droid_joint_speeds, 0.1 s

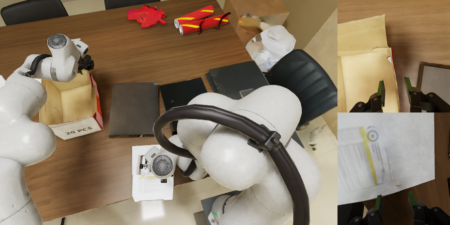R joints 20 15 12 -156 -89 169 45, 264 -75 90, 19 -4 -98, 95 -23 20, 50. L joints 9 54 -20 -70 29 141 -23, 845 231 227, 37 3 -93, 7 -100 0, 41. Camera 53 -45 1070, 45 -11 -88, -24 -97 0

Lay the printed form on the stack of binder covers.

[0.05, 0.04, 0.03, 0.03, -0.01, -0.05, 0.08, 0.43, 0.00, 0.00, 0.00, 0.00, 0.00, 0.00, 0.00, 0.54]
